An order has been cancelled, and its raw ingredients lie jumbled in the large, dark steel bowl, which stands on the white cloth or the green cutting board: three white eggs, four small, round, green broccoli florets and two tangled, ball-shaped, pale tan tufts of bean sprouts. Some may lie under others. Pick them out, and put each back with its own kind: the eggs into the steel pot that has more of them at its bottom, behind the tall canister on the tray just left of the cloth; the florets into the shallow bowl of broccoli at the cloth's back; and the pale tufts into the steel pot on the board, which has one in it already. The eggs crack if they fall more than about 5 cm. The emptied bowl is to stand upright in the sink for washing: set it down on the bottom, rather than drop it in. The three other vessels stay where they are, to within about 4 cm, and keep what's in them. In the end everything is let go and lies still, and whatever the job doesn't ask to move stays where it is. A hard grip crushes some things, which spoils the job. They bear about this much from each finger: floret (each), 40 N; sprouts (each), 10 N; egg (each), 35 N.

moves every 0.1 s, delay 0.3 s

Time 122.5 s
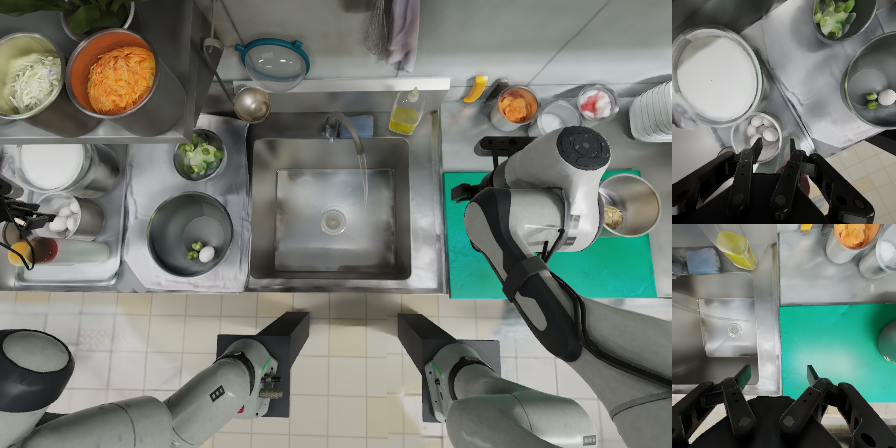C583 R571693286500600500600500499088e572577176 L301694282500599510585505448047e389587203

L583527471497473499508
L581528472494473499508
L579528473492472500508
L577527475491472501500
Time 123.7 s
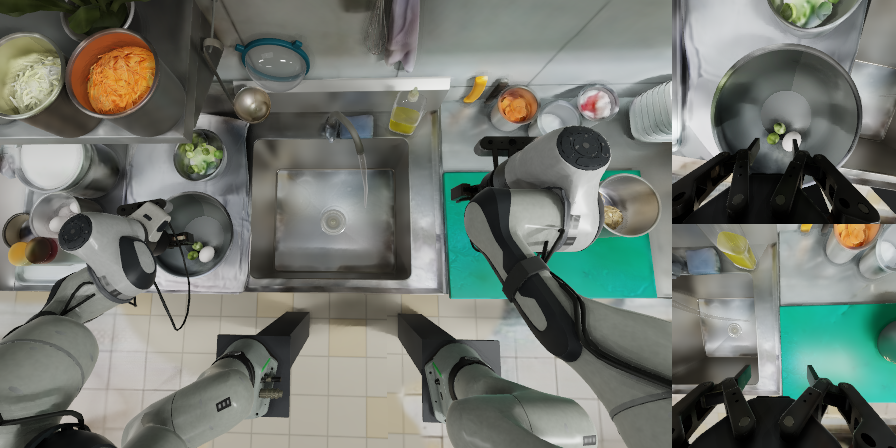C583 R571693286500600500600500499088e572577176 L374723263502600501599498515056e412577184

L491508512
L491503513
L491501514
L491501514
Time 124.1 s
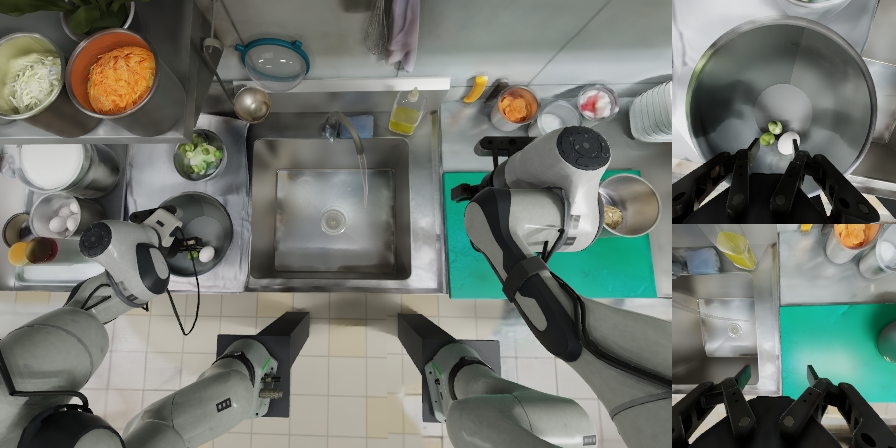C583 R571693286500600500600500499088e572577176 L377731260502600501598498518056e410578189

L492501512
L494503508
L496503504
L498502500
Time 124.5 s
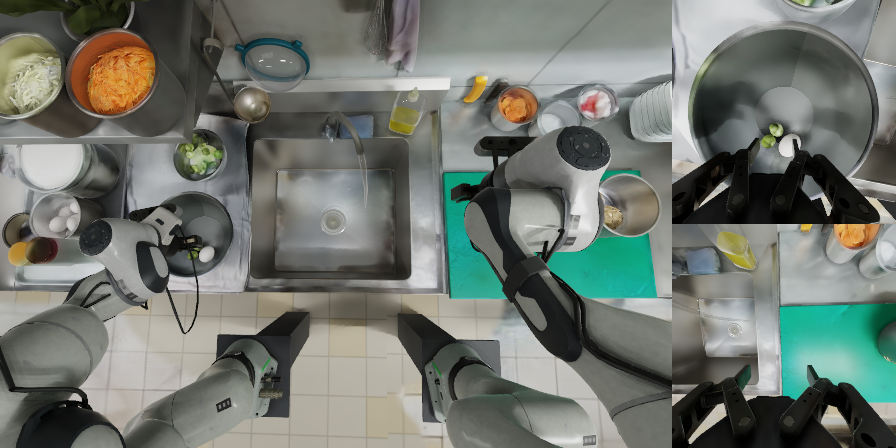C583 R571693286500600500600500499088e572577176 L376730262501600501598499518056e410579190

hold
L500498498
L501497498
L501497498
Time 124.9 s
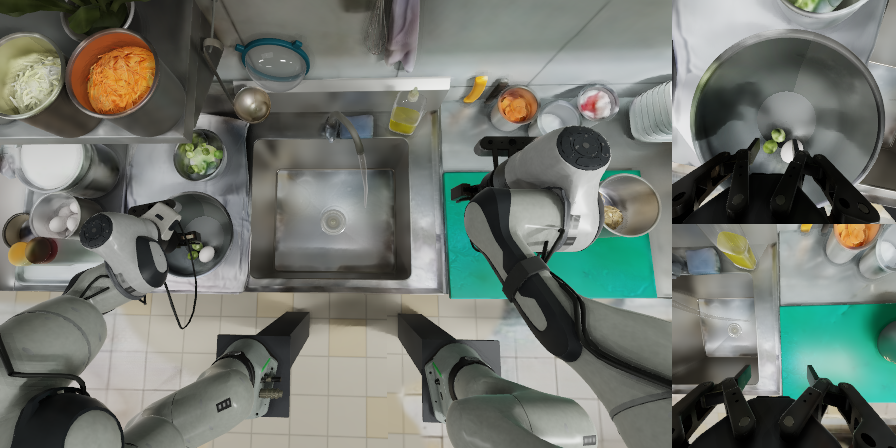C583 R571693286500600500600500499088e572577176 L374732264500600500598500518056e408579193

L501497498
L501497498
L501497498
L501497498
L501497498
L501497499
L501497499
L501498499
L501499499
hold
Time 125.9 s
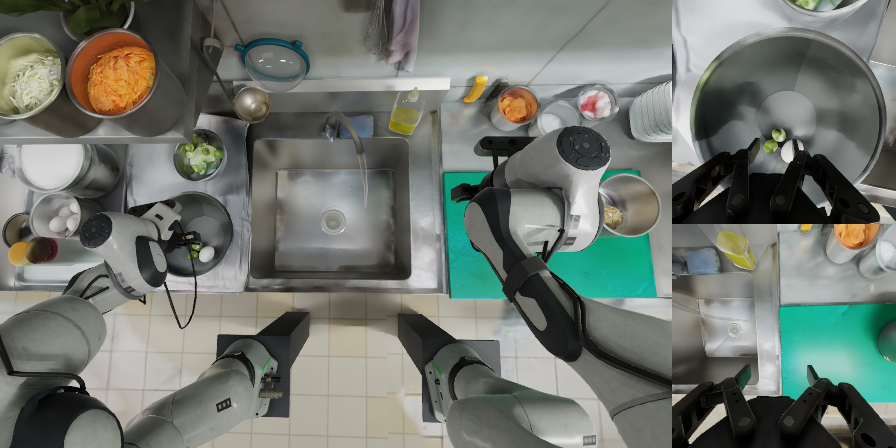C583 R571693286500600500600500499088e572577176 L374732264500600500598500518056e408579193

L501501498
L501501498
L501501498
hold
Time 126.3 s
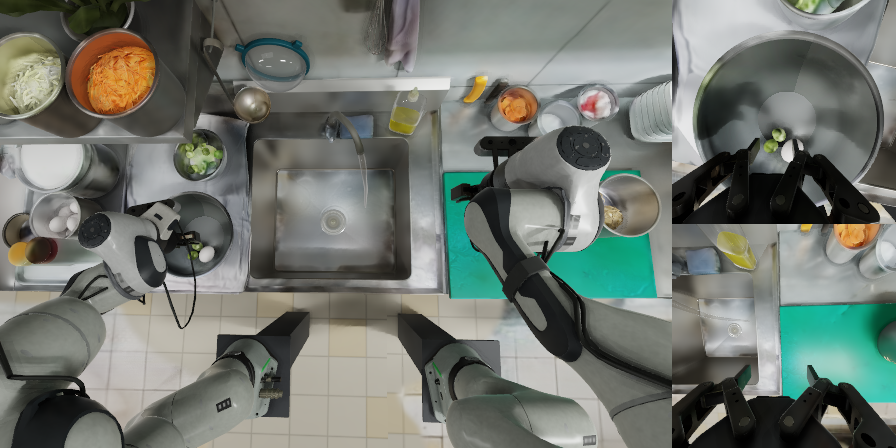C583 R571693286500600500600500499088e572577176 L374731264500600500598500518056e409579192

hold
hold
hold
hold
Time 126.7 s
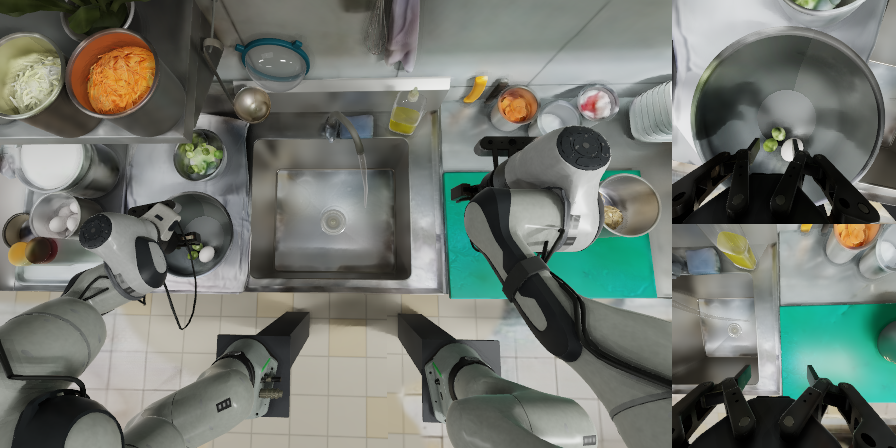C583 R571693286500600500600500499088e572577176 L375731263500600500598500518056e409579192

L500503501
L500506500
L500507500
L500510501
L500512501
L499512502
L499514503
L499516504
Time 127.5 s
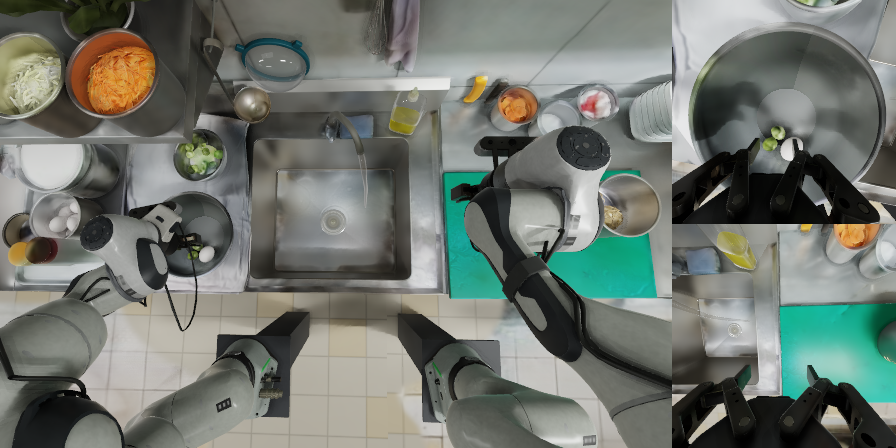C583 R571693286500600500600500499088e572577176 L375732263500600500598500518056e409579192

L499517504
L498519504
L498520504
L498520504
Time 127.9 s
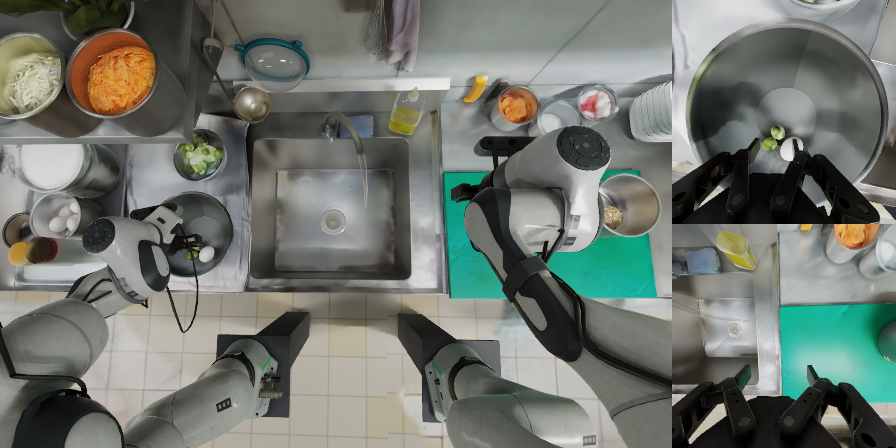C583 R571693286500600500600500499088e572577176 L375733262500600501598500518056e408579193

L498520504
L498520504
L498519505
L498520505
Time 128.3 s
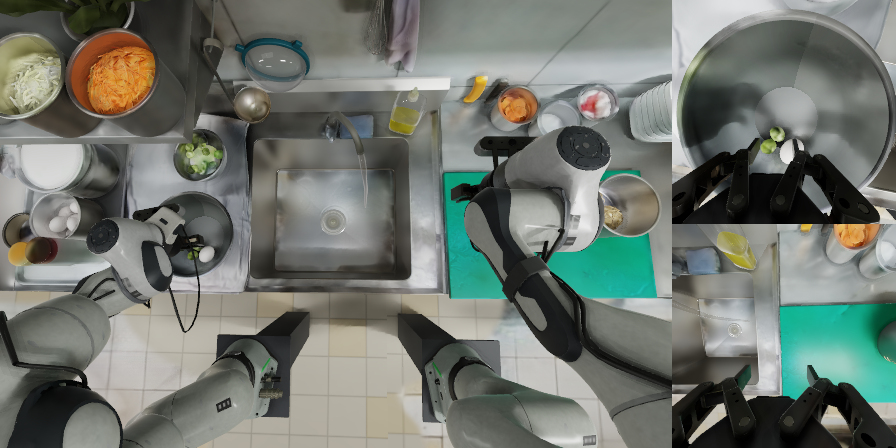C583 R571693286500600500600500499088e572577176 L375735262500600501598500518056e407580195

L498520505
L498519505
L497520505
L497520505
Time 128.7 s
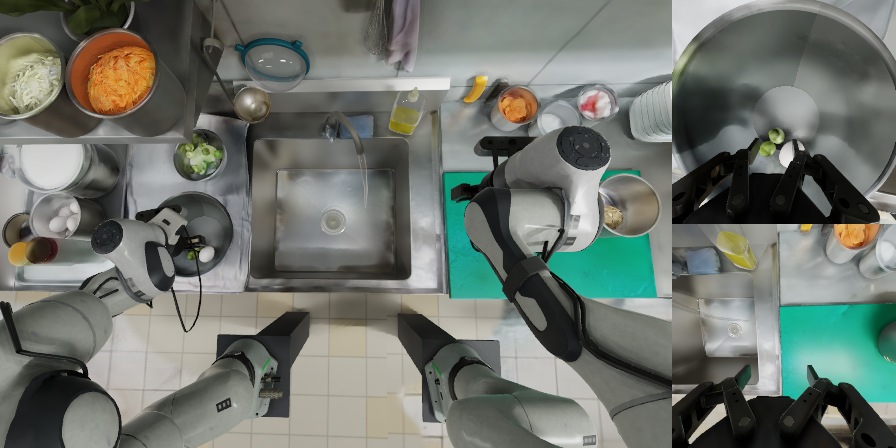C583 R571693286500600500600500499088e572577176 L375737262500600501598500518056e406581197

L497519506
L497520506
L497520506
L497520506
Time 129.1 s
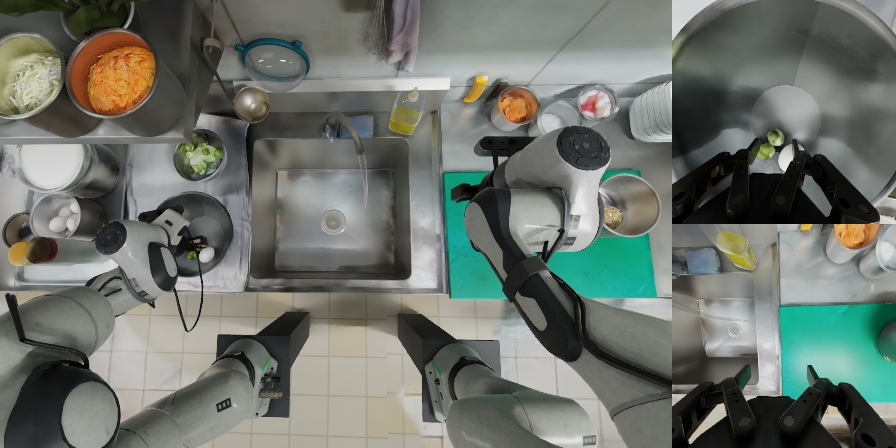C583 R571693286500600500600500499088e572577176 L375740262500600501598500518056e405581200

L497517506
L496515506
L496513506
L496512507
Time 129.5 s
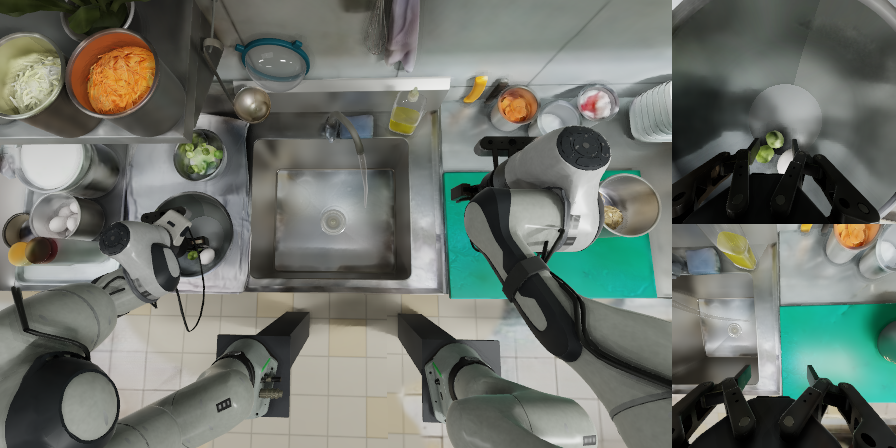C583 R571693286500600500600500499088e572577176 L376742262500600501598500518056e404582202

L496512507
L496512507
L497511506499499500460
L498510504499499500460
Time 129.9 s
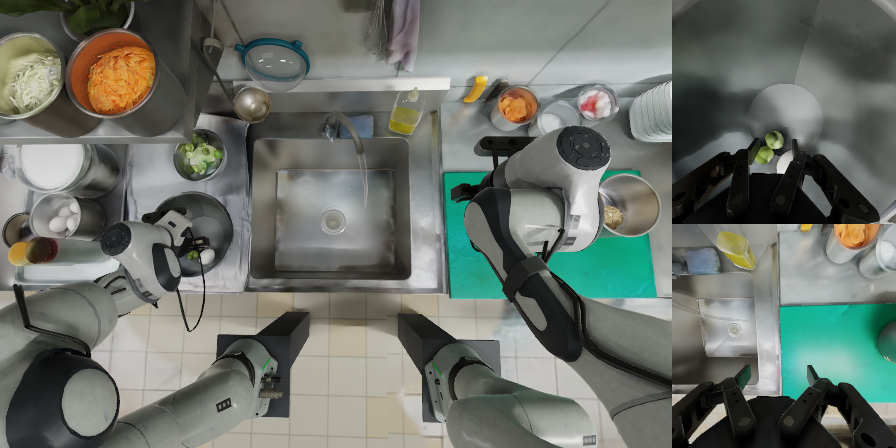C583 R571693286500600500600500499088e572577176 L376743261500600501598500518056e404583202

L499507502499499500460
L500503501500500500469
L500499500500500500482
L501497498500500500482
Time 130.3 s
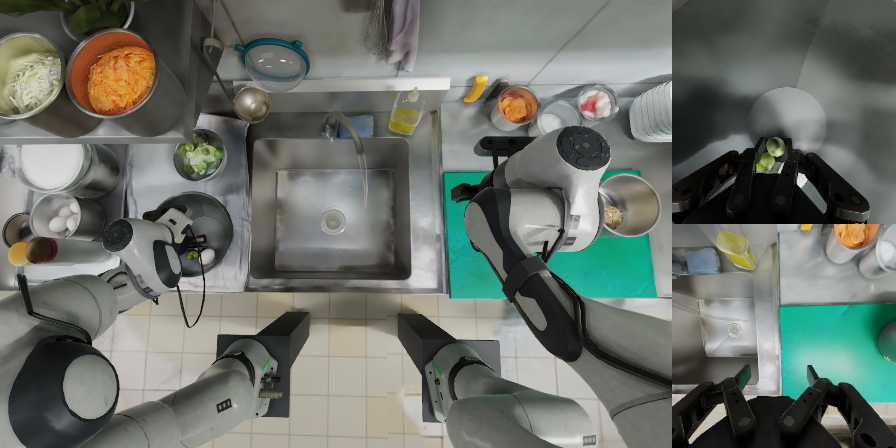C583 R571693286500600500600500499088e572577176 L375746263500600500598500518033e402584206

L501494498500500500482
L501491498
L501489498
L501486497
L501484496
L502482495
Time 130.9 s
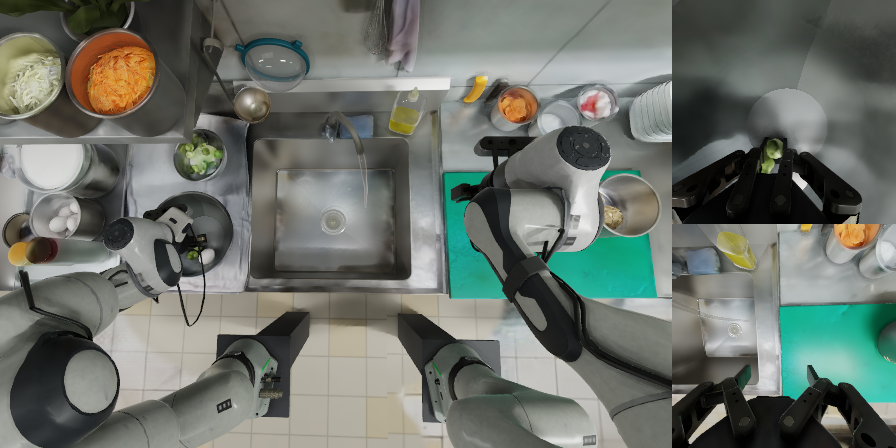C583 R571693286500600500600500499088e572577176 L374746264500600500598500518026e402585207

L502480495
L503477494
L503476494
L503479493
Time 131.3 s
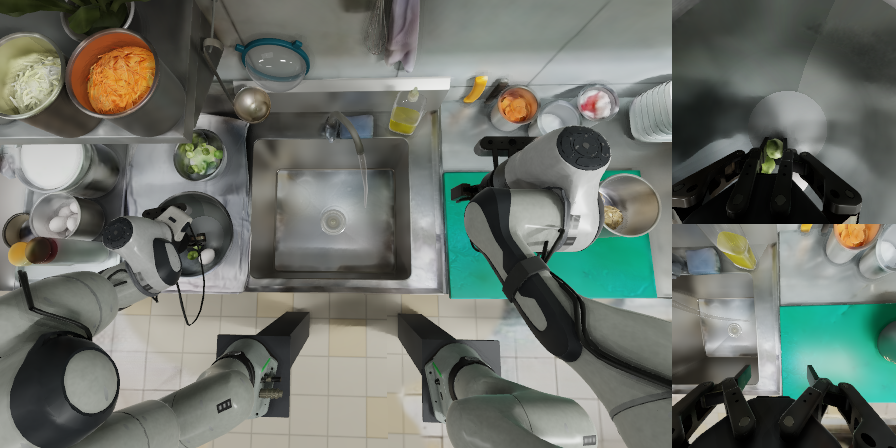C583 R571693286500600500600500499088e572577176 L374745265500600500598500519026e402585206

L503481493
L503484492
L504486491
L504487491
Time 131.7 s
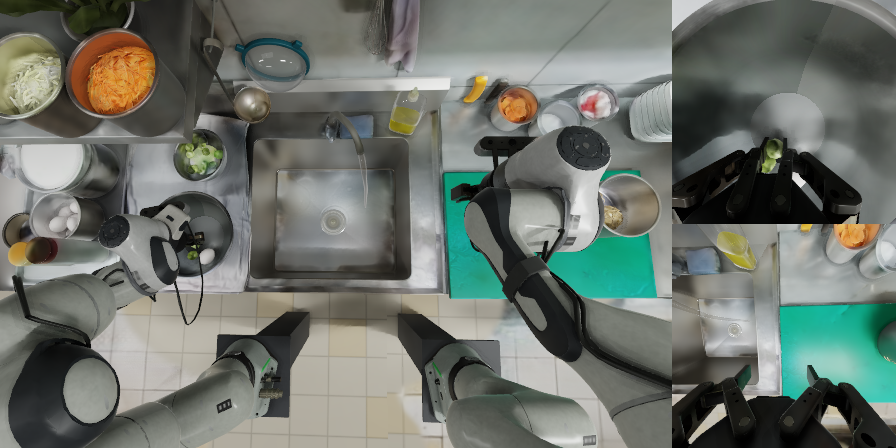C583 R571693286500600500600500499088e572577176 L374743265500600500598500518026e403584205

L504487491
L503487493
L502488495
L501491497
